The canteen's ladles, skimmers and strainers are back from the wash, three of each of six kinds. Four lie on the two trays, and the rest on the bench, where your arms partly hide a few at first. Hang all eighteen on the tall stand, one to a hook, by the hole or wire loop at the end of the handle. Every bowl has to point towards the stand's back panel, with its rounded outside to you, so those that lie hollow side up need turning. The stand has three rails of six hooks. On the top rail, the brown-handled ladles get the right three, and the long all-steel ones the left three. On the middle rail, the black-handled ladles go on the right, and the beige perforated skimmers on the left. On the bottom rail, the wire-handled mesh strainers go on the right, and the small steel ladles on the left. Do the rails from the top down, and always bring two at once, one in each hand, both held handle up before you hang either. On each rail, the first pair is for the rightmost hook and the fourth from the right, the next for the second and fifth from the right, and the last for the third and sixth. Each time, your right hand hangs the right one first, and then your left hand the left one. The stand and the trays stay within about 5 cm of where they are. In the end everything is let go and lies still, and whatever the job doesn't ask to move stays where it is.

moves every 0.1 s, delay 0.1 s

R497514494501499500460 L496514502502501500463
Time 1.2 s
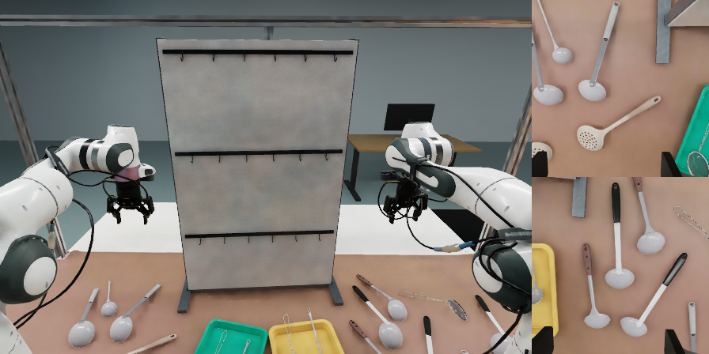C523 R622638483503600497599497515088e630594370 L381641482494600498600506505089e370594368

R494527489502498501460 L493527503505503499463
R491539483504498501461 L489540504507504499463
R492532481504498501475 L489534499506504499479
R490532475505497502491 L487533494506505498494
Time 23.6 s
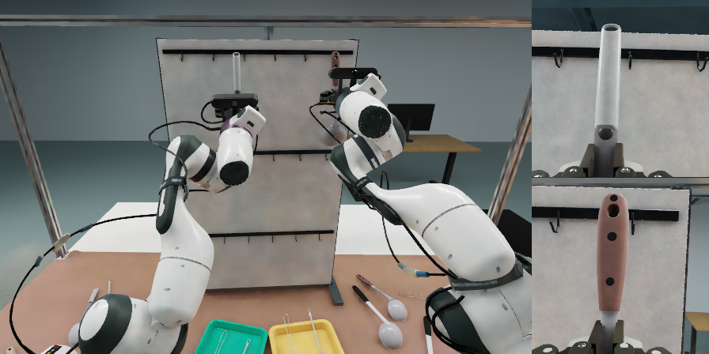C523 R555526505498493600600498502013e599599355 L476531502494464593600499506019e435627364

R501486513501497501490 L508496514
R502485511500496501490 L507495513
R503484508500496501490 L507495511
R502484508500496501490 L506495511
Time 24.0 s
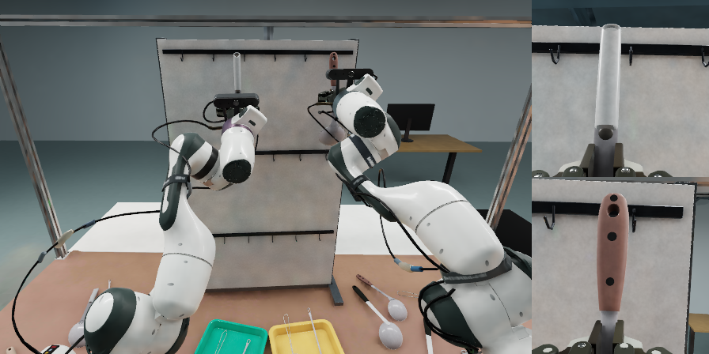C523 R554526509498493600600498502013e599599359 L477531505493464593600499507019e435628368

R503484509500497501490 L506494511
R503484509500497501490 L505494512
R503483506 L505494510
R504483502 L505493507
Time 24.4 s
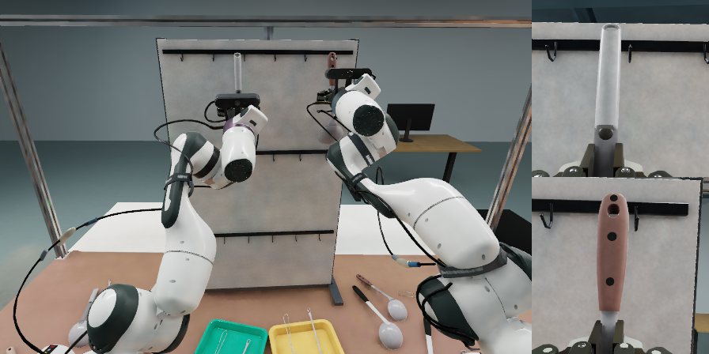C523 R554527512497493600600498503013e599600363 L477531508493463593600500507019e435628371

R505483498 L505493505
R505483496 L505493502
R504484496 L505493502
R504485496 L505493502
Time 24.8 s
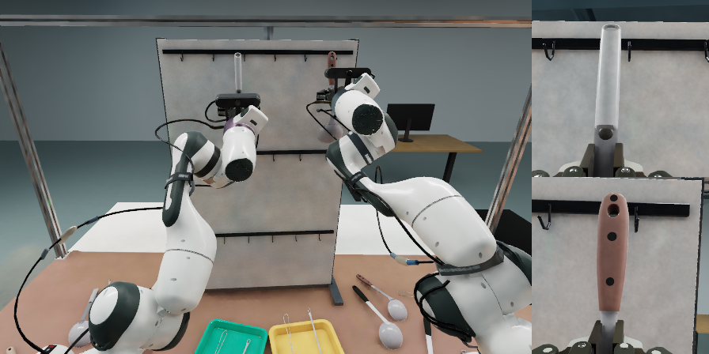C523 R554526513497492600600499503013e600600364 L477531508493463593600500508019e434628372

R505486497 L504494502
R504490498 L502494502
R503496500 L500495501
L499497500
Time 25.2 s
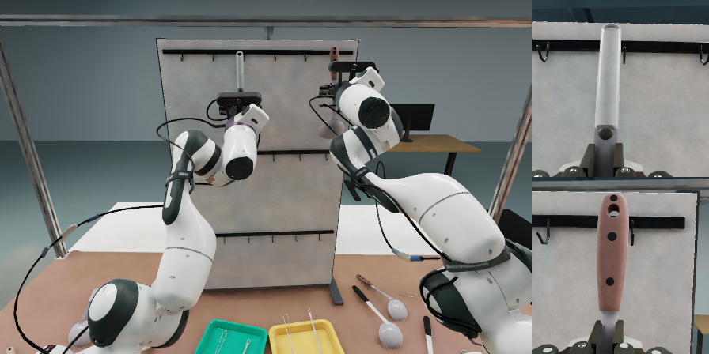C523 R556521512495492600600500505013e602599366 L478530509495463593600499505019e433627373

R497503501
R496504500
R497503500 L501503500
R500502501 L501503500
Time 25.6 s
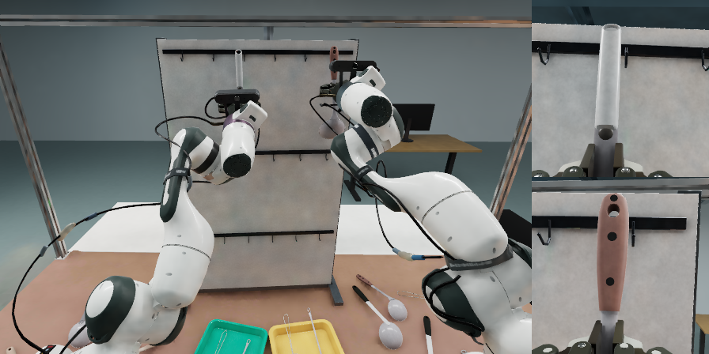C523 R555522512494493600600499506013e603599366 L478529509495464593600498505019e432626374

L500502499
hold
hold
hold
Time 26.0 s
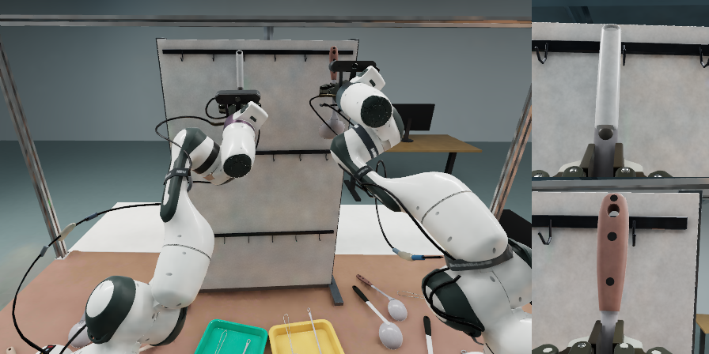C523 R555522512494493600600499506013e603599366 L478529509495464593600499505019e432626374

hold
hold
hold
hold
L498501500
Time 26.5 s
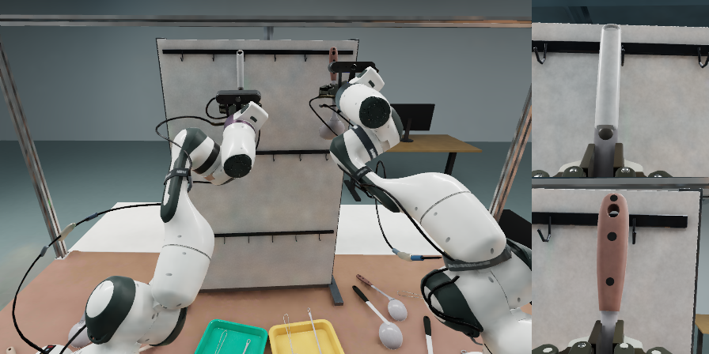C523 R555522512495493600600498505013e603599366 L479529509495464593600499505019e432626374

L498501500
L498501500
hold
hold
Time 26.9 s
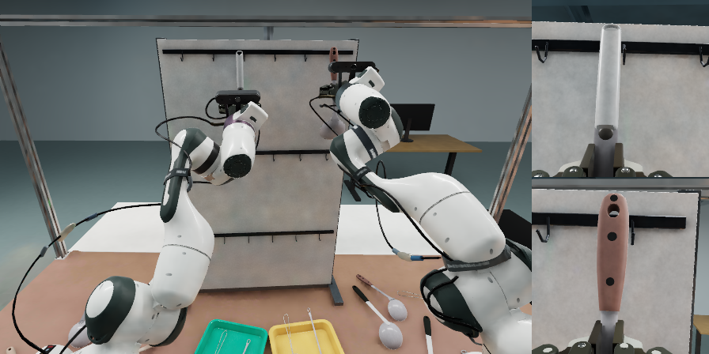C523 R555522512495493600600498505013e602599366 L478530509495464593600499505019e433626373

hold
hold
hold
hold
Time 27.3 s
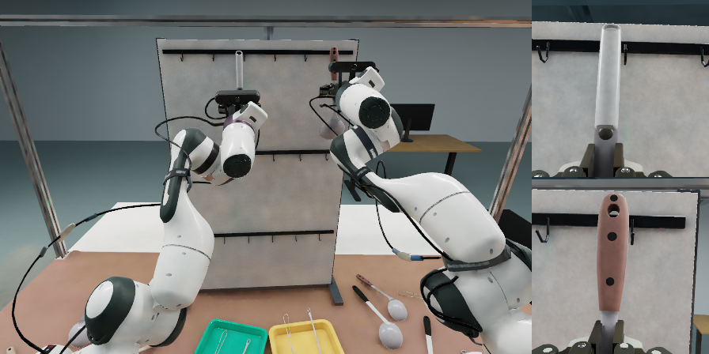C523 R555522512495493600600499505013e602599366 L478530509495464593600499505019e433626373

R503501502
R507502504
R511503506
R511504507
R509504506
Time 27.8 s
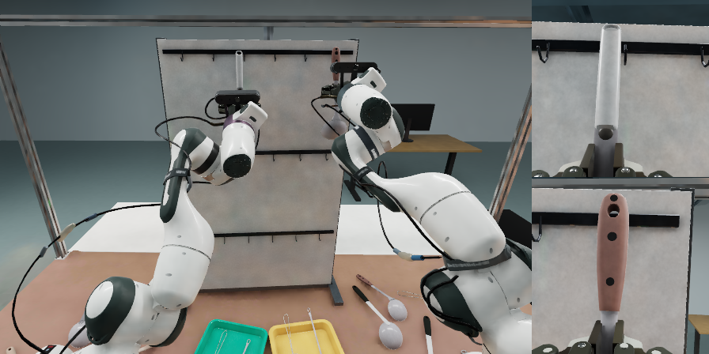C523 R558523514496492600600499504013e603599366 L478530509495464593600499505019e433626373

R505505506
R502505506
R500504505499497501490
R499503507499497501490
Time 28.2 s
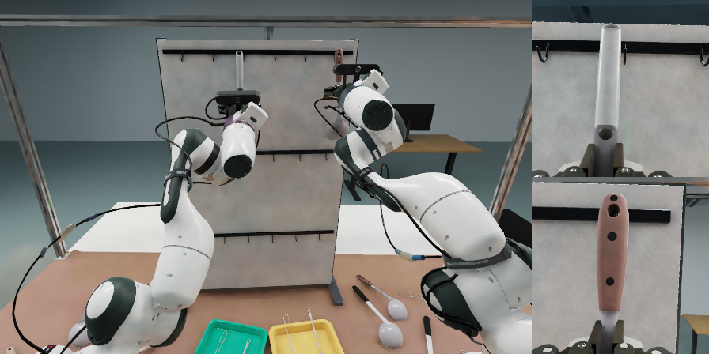C523 R560524515497492600600499503013e603599366 L478530509495464593600500505019e433626373

R498504508499497501490
R497503506500497501490
R497500503500497501490
R496498500500497501490
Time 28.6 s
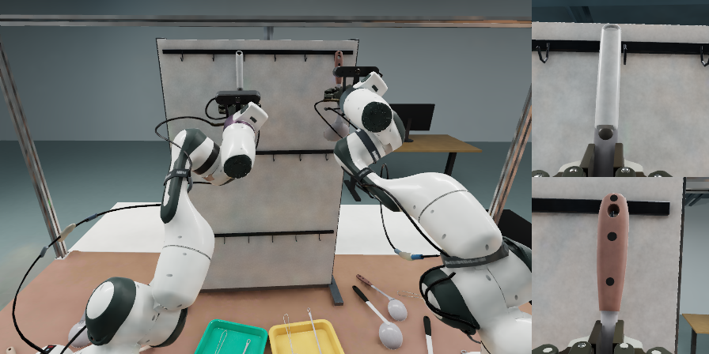C523 R561525517497492600600499503013e603599367 L478530509495464593600500505019e433626373

R496498500499497501490
R495498500499497501490
R496498500499497501490
R497496499
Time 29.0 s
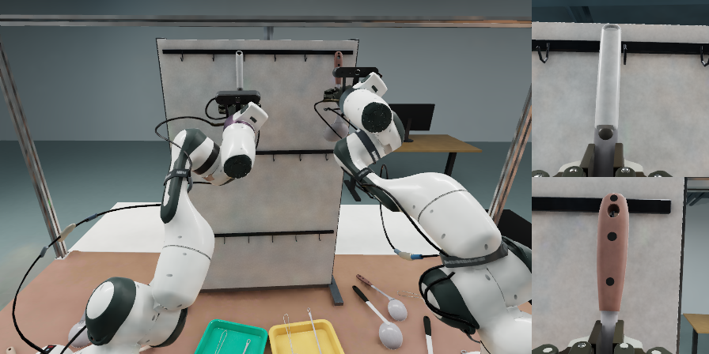C523 R560526518496493600600499504013e603599367 L478530509495464593600500505019e433626373

R499495498
R500496498
R501498498
hold
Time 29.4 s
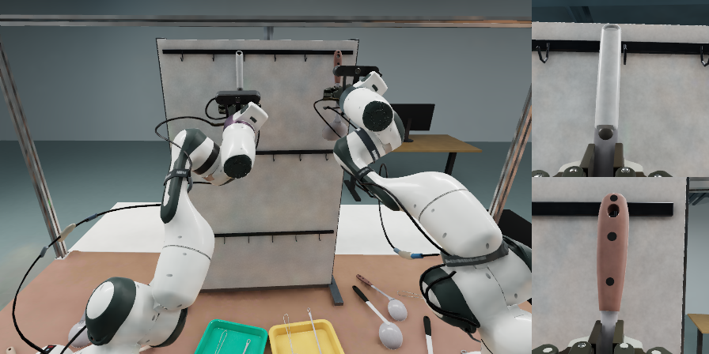C523 R560525517495492600600500505013e603599368 L478530509495464593600500505019e433626373

hold
R498503499
R497503499
R498503499
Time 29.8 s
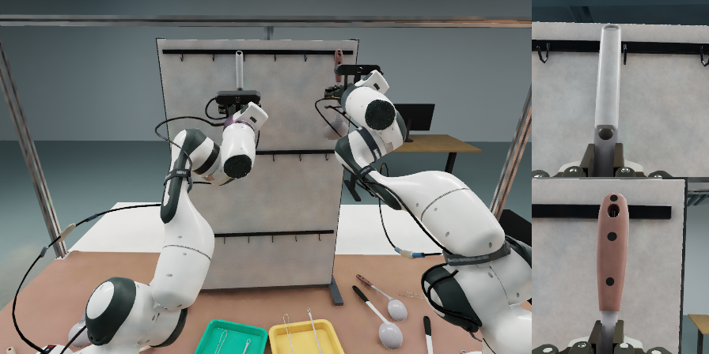C523 R560524517494492600600500506013e604599368 L478530509495464593600500505019e433626373

R500503500
R501503501
R502503502
R502503502
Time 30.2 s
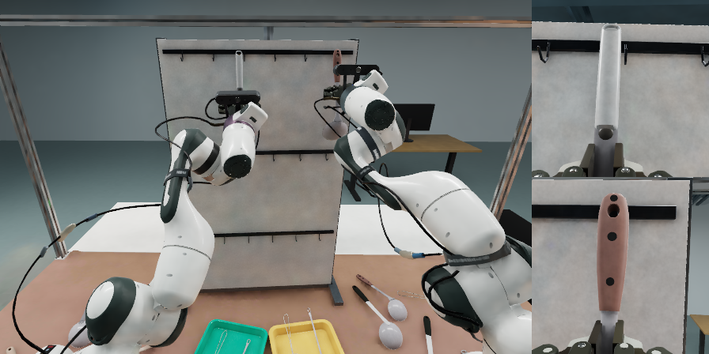C523 R559524517494493600600500506013e604599368 L478530509495464593600499505019e433626373

R502503501
R501502501
hold
hold
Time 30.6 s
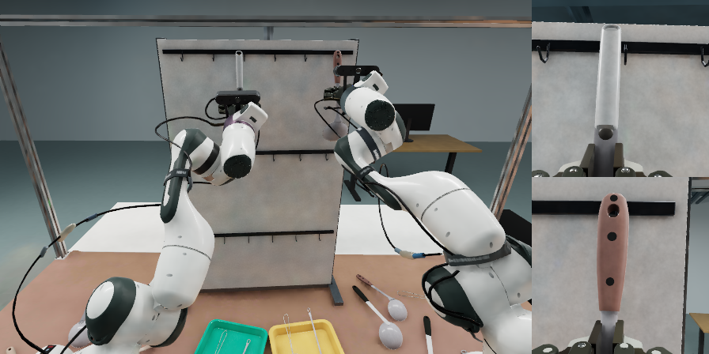C523 R560525517494493600600500506013e604599368 L478530509495464593600499505019e433626373

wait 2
R500500501 L502500501
R500501503 L503501502
R500502505501500500490 L505501503
R500503507 L506501503
R499504509 L507501504
R499504510 L507501504
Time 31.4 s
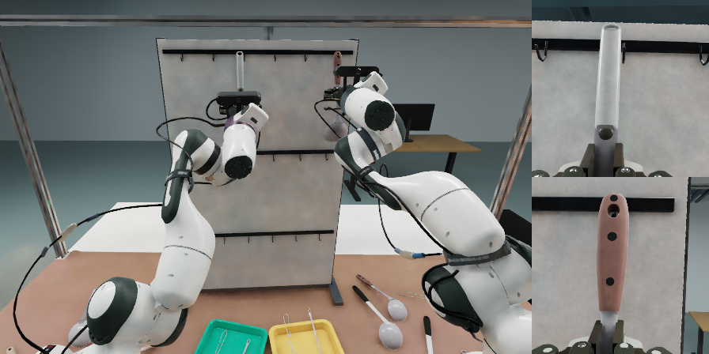C523 R560526518494494600600500506013e604599368 L479530510495463593600499505019e433627374

R498503511 L507501504
R498503511 L507501504
R497504511 L506502505
R497502511 L506503505
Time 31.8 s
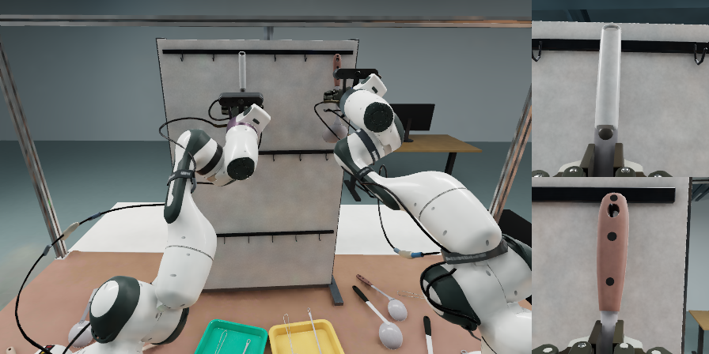C523 R560528521494495600600500506013e604599369 L480530510495462592600500505019e433628376

R497500509503500500490 L505503506
R497498508503501500490 L504504506498499499490
R497499506503501500490 L502503506
R497502505503501500490 L501503506
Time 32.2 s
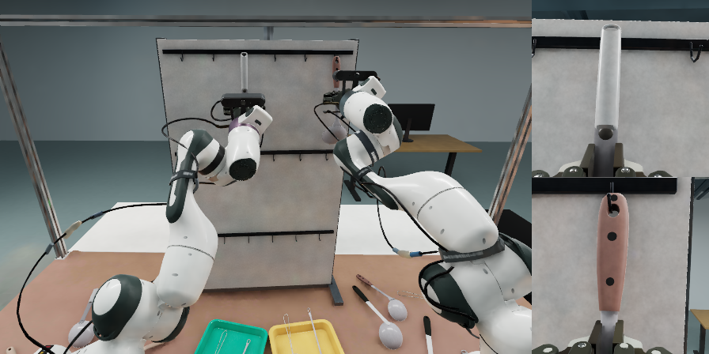C523 R560529522494495600600500506013e604599370 L482531512495462592600500505019e433628378

R497503504503501500490 L501502505
R497506504503501500490 L500502505
R497509504503501500490 L500502504
R497510504 L500502504
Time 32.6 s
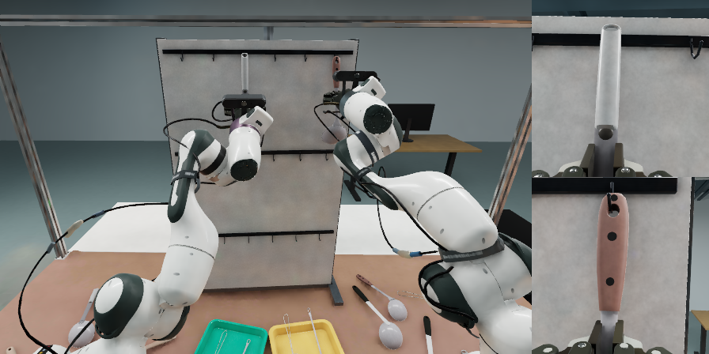C523 R560529522493494600600500507013e604599370 L482532513495461592600500505019e433629379

R497510504 L500502503
R496510504 L500502502
R496510505
R496510505
